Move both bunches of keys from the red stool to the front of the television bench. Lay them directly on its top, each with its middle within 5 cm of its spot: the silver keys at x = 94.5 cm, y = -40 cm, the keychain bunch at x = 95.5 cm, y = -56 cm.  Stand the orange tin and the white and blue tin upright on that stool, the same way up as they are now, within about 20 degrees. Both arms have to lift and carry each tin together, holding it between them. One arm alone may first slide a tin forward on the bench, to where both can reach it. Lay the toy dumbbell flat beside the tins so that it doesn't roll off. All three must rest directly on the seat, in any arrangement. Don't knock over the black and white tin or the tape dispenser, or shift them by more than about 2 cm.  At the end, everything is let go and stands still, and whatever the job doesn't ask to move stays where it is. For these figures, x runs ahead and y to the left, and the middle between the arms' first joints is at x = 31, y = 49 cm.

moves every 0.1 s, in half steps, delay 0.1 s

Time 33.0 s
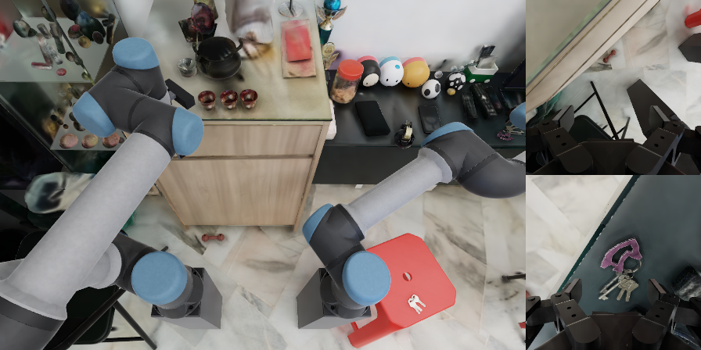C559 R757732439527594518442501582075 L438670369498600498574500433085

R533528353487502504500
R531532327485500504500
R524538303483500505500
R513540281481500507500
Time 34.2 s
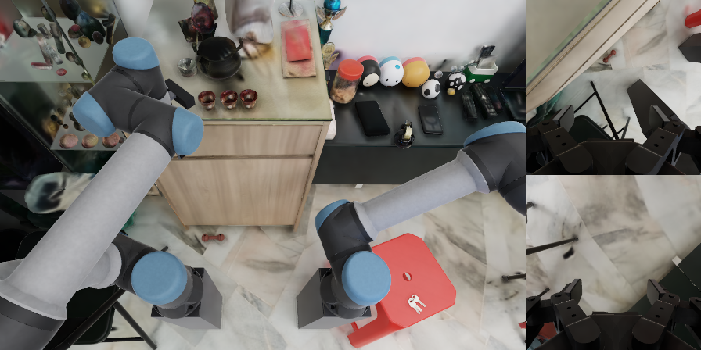C559 R753746367517598498442512580075 L438670369498600498574500433085

R379536287486500514500
R348540268485498518500
R372530316488498514500
R348530315487498516500
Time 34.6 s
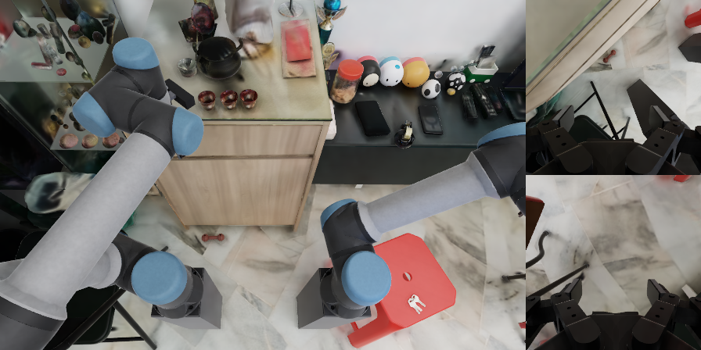C559 R738751341511599493441513579075 L438670369498600498574500433085

R326530317489498517500
R358522359492500513500
R330524352492500515500
R308524355491498517500
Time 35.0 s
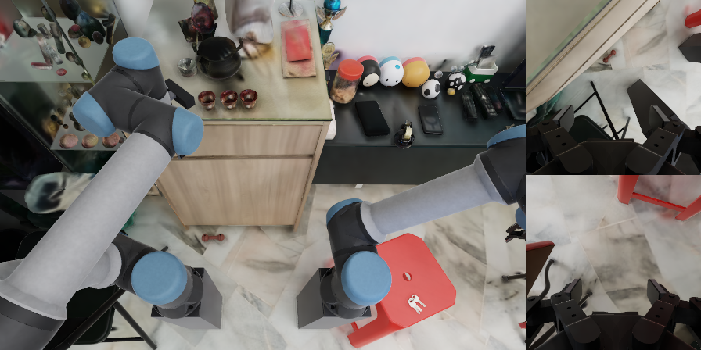C559 R722754324505599489439512579075 L438670369498600498574500433085

R276524352491498519500
R317518385494498515500
R302516393495498517500
R294514404495498517500
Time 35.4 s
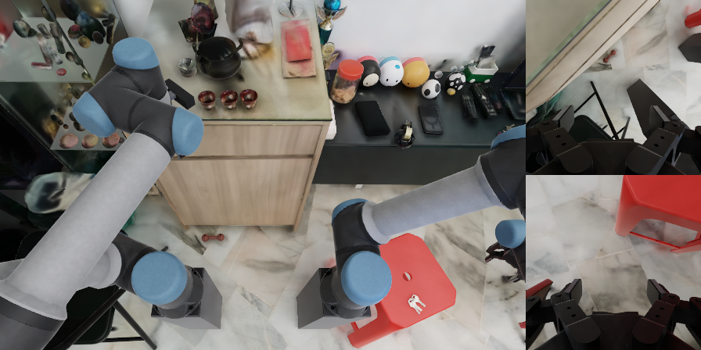C559 R696756306498599485438510578075 L438670369498600498574500433085

R275514409495498519500
R264512419497498520500
R266510432497498520500
R277508448499498518500
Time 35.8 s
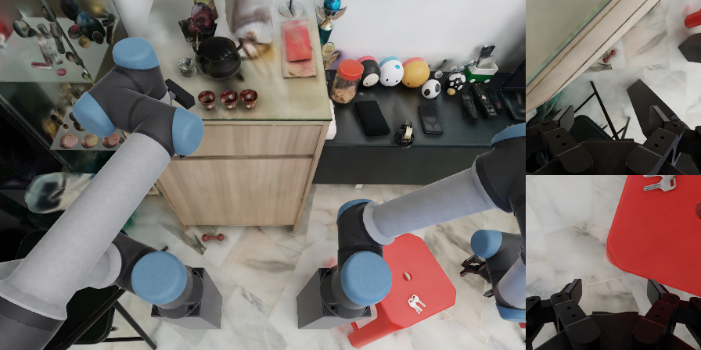C559 R673758296491598484437507577075 L438670369498600498574500433085

R296506460500498516500
R318504472500498514500
R347504481500498512500
R379502487500500510500
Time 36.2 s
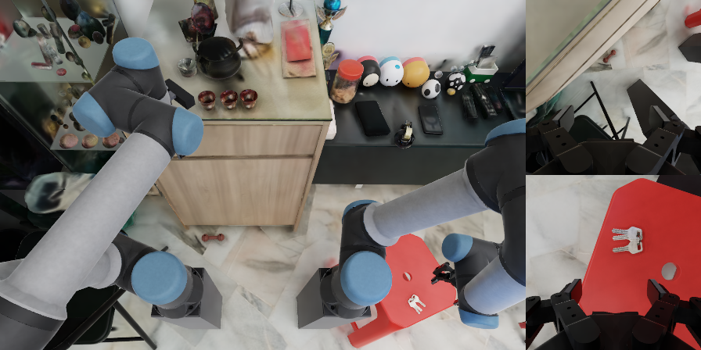C559 R648759291484597483436502577075 L438670369498600498574500433085

R412502493501500506500
R446500496
R468500497
R484500498
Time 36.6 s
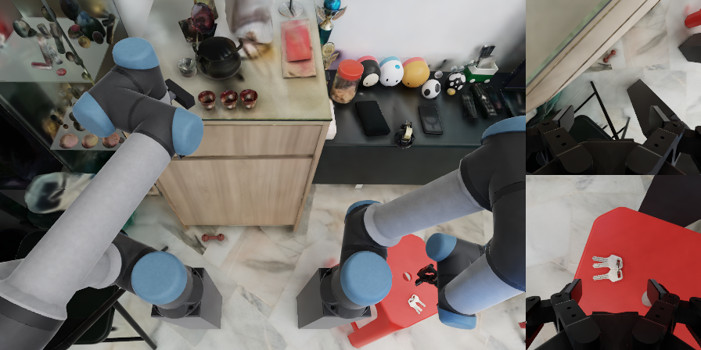C559 R636759290481597484436500577075 L438670369498600498574500433085

R492500499
hold
hold
hold
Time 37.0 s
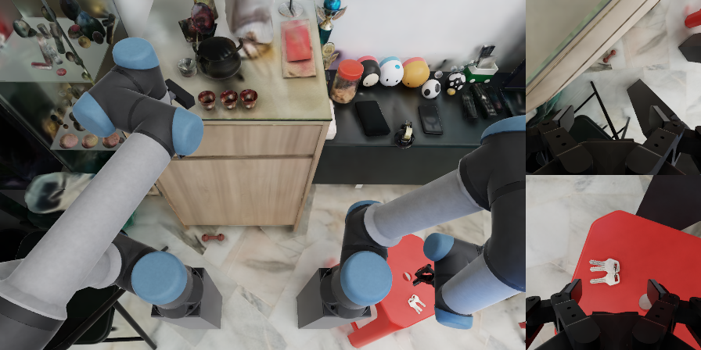C559 R635759289481597484436500577075 L438670369498600498574500433085

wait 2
R498510498500500500460
R496520497500498500460
R493528495500498500460
R490532497
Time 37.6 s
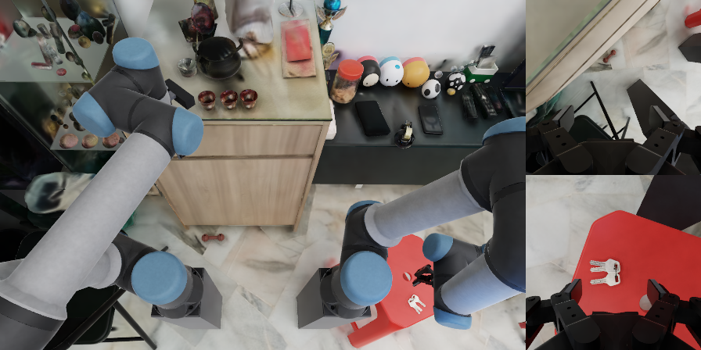C559 R635760289481597484435500576066 L438670369498600498574500433085

R490534497500500502469
R490532497500500502483
R490530497
R490528497
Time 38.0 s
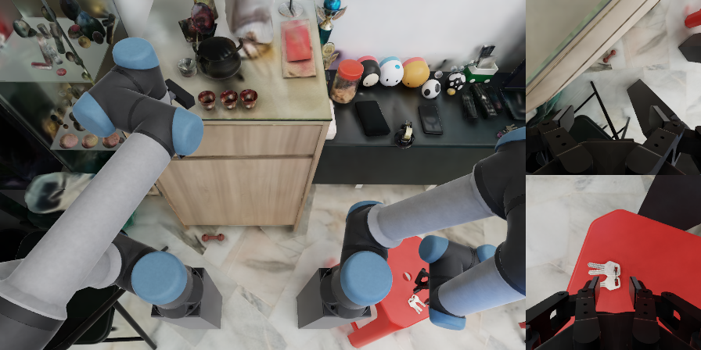C559 R634763289481597484435500576035 L438670369498600498574500433085

R490524497
R492522497
R494520497
R494518497
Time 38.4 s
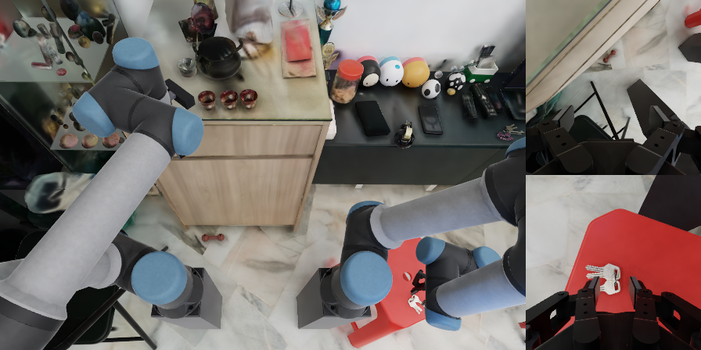C559 R633767288481597483435500576035 L438670369498600498574500433085

R494518499
R494516499
R494516499
R496514499
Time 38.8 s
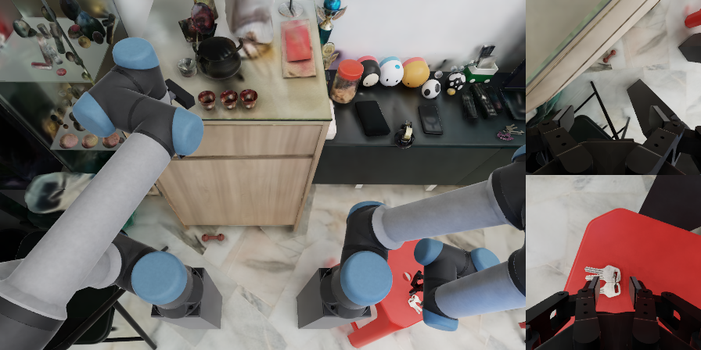C559 R632768288481597483435500576035 L438670369498600498574500433085

R496512499
R496512499
R496510499
R496510499
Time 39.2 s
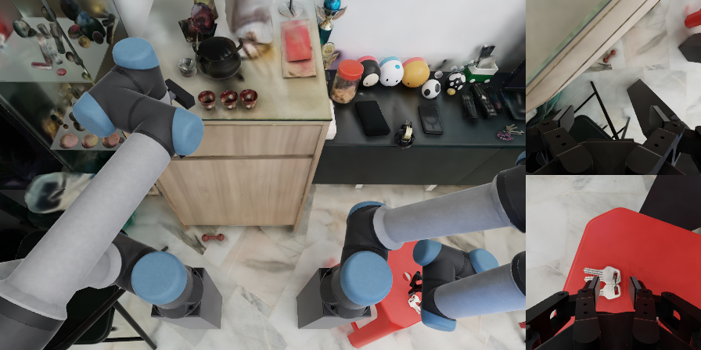C559 R632769288481597483435500576035 L438670369498600498574500433085

R496510499
R496510499
R496510499
R496510499
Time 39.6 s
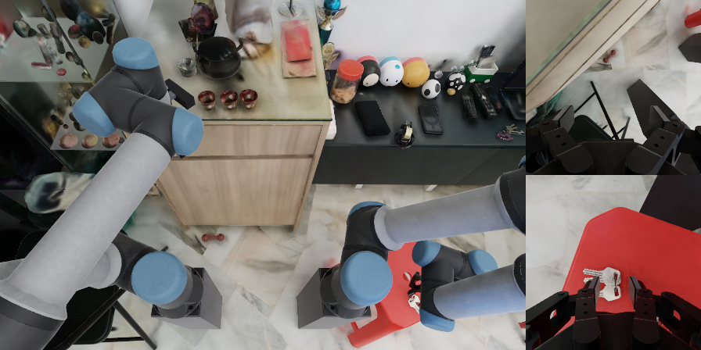C559 R632770287481597483435500576035 L438670369498600498574500433085

R496510499
R496510499
R496510499
R498508500
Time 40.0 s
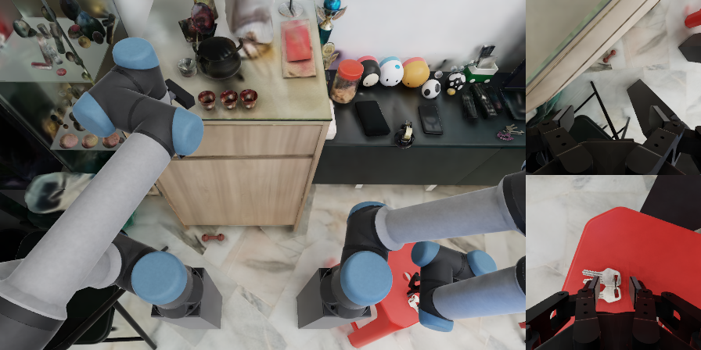C559 R632771287481597483435500576035 L438670369498600498574500433085

R498506500
R498504502
R498504502
hold
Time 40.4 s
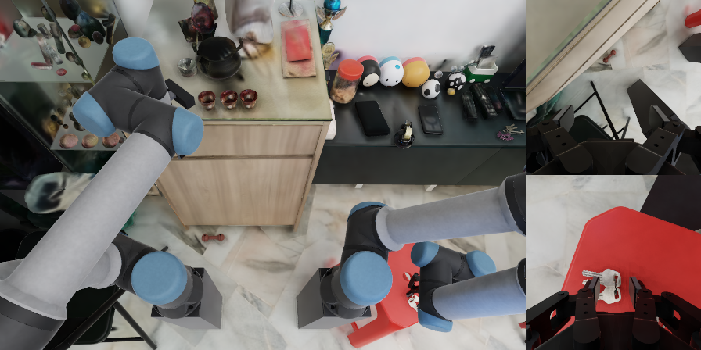C559 R632772287480597483435500576035 L438670369498600498574500433085

hold
hold
hold
hold
R502500500500498500465
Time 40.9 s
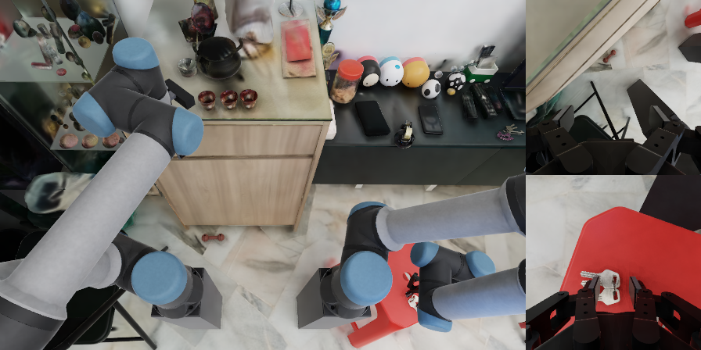C559 R631772287480597484435500576035 L438670369498600498574500433085

R502500500500498500465
R502500500500498500465
hold
R502498498500500500474
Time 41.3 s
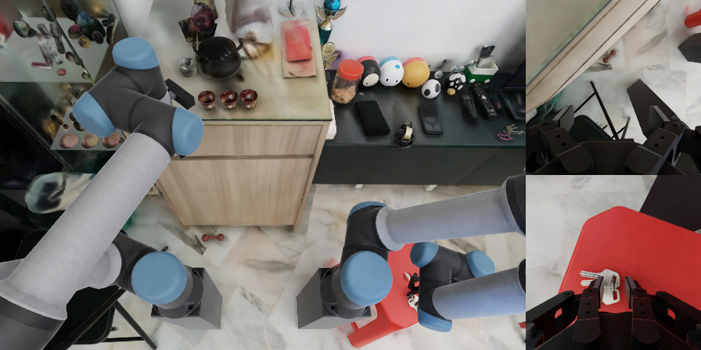C559 R631772287480597484435499576019 L438670369498600498574500433085

R500498498500500500488
hold
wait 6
R500490502
R500480502
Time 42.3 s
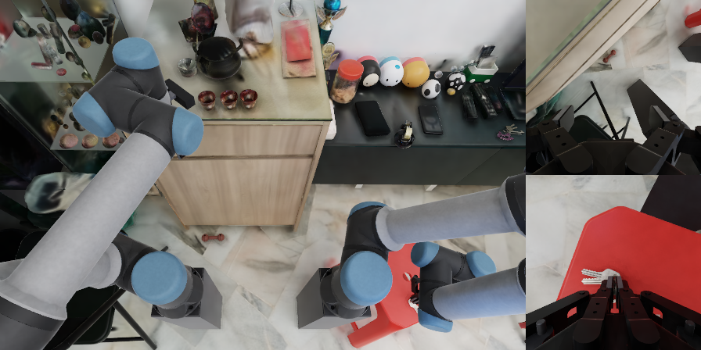C559 R632772287480597483435500576003 L438670369498600498574500433085

R500470502
R500460502
R500456502
R498452502
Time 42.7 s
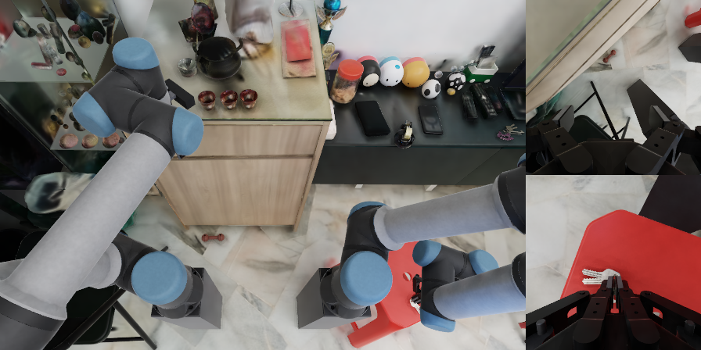C559 R632768287480597483435500576003 L438670369498600498574500433085

R498452502
R498454502
R500466502
R500478502
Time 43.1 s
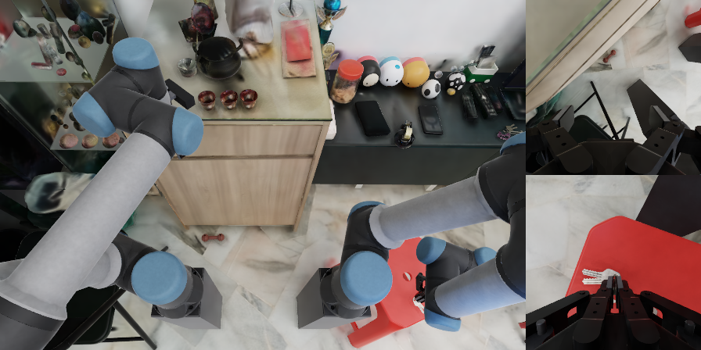C559 R632763287480597483435500576003 L438670369498600498574500433085

R500488502
R500494500
hold
hold
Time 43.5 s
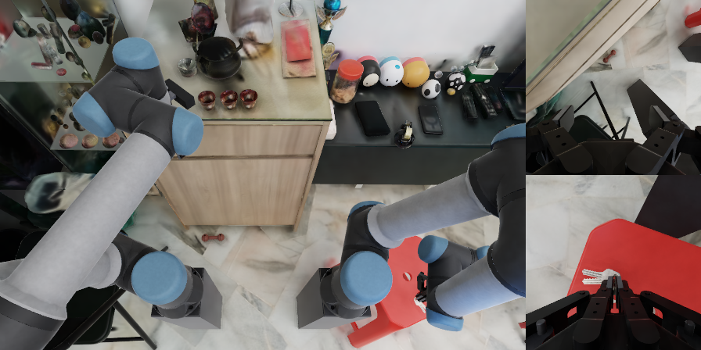C559 R631761287480597484435499576003 L438670369498600498574500433085

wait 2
R506500501
R520500501500494498497
R546500503500488498497
R576502506500480498497
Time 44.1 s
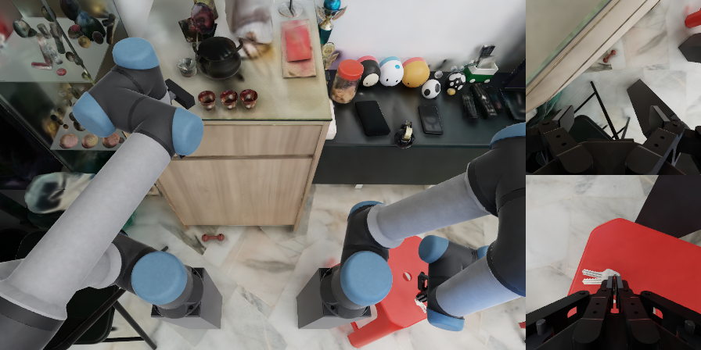C559 R633761287481597483434500575003 L438670369498600498574500433085

R607502512500470498497
R640500522502462500497
R669498534502452500497
R694494552502444500497
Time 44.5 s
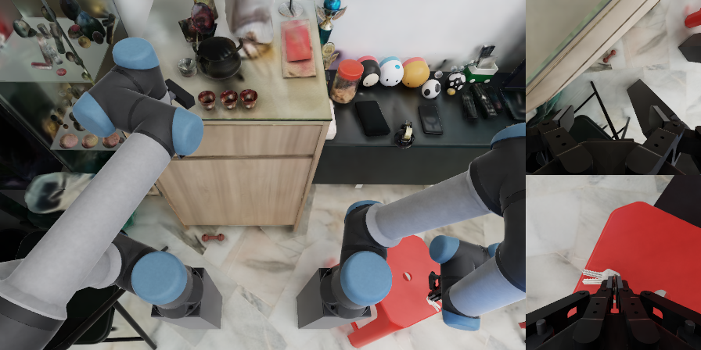C559 R644761288483597482426500568003 L438670369498600498574500433085

R718490572502438500497
R734484597502432500497
R684488583502446500497
R688482606502442500497
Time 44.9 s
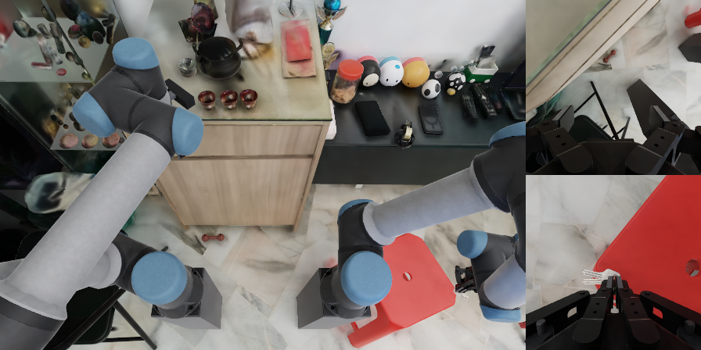C559 R669759295488597479412500548003 L438670369498600498574500433085

R694478631502438500497
R711470668500428500497
R668476643500442500497
R670468672500436500497
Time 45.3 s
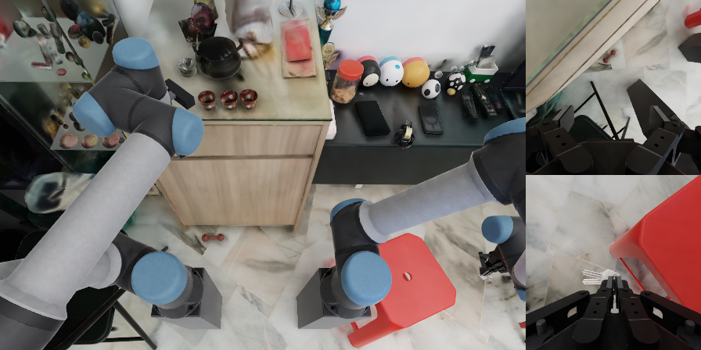C559 R696756312495597477402500520003 L438670369498600498574500433085

R666462700500432500497
R626470665500446500497
R627462698500438500497
R621456729500434500497
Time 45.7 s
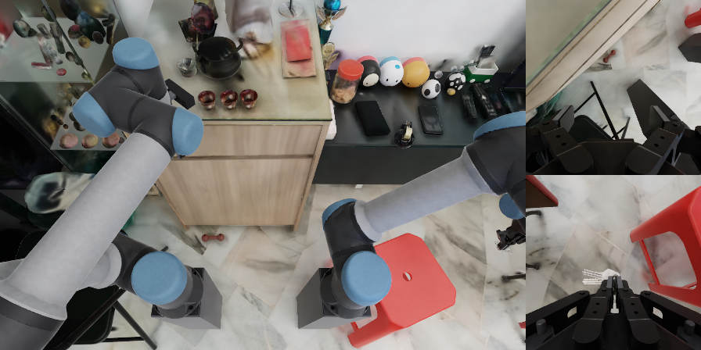C559 R713752331500597477400500498003 L438670369498600498574500433085

R593464686500446500497
R588456720500440500497
R574450744498434500497
R554462699498448500497
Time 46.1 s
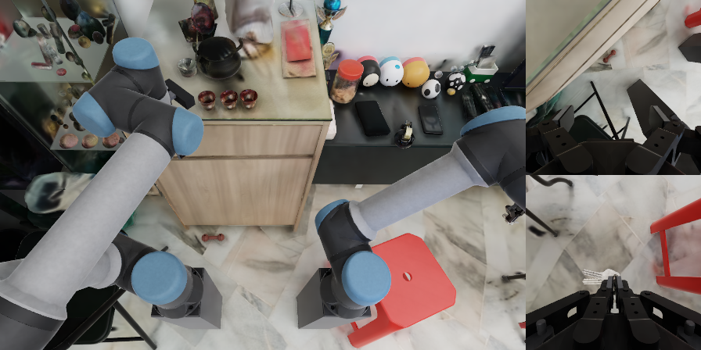C559 R727746358507597478404500470003 L438670369498600498574500433085

R544454725498442500497
R527450743498438500497
R512444767498434500497
R502456713498446500497
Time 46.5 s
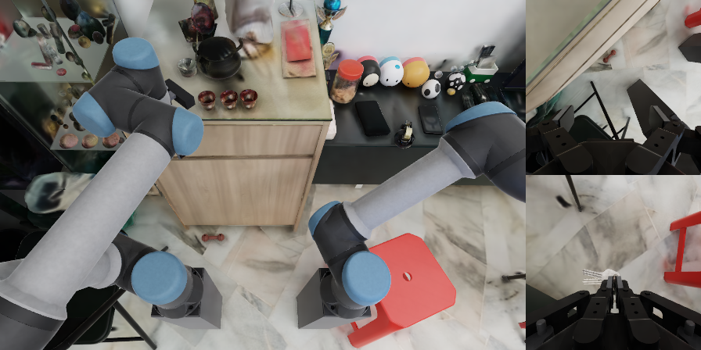C559 R732740382512597480413500450003 L438670369498600498574500433085

R487454715498446500497
R474454710498446498497
R461452715498446498497
R451452711498446498497
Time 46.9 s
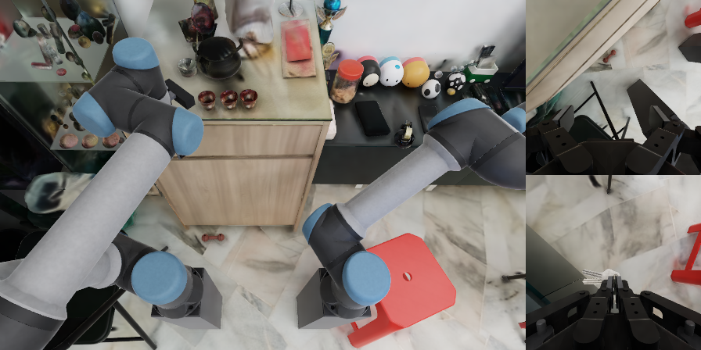C559 R731733413517597483429500429003 L438670369498600498574500433085

R444458694498452500497
R444464665498458500497
R449472632498466500497
R461482595498476500497
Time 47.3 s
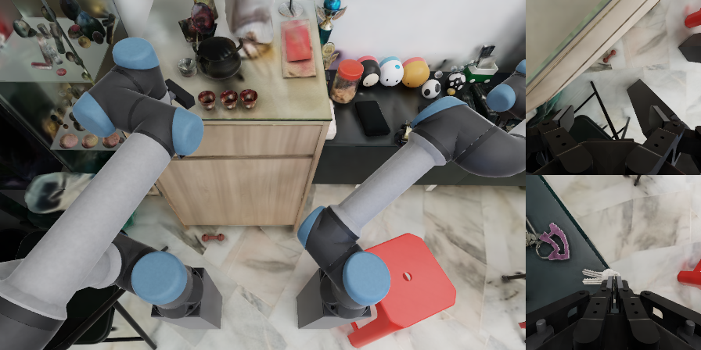C559 R725727435521597486444500417003 L438670369498600498574500433085

R472492561498484500497
R484500536498490500497
R491504519
R495506509
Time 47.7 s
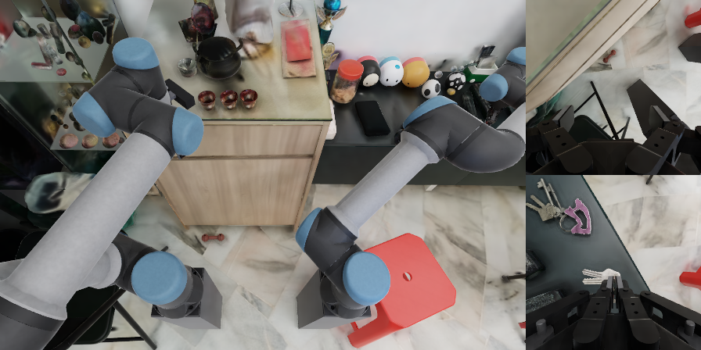C559 R722725442522597487450500413003 L438670369498600498574500433085

R497508504
R498508502
R500508502
R500506502
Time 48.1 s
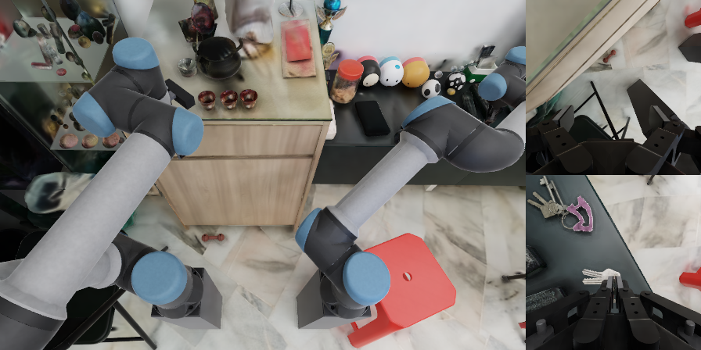C559 R722725442522597487451500413003 L438670369498600498574500433085

R500504502
hold
hold
hold
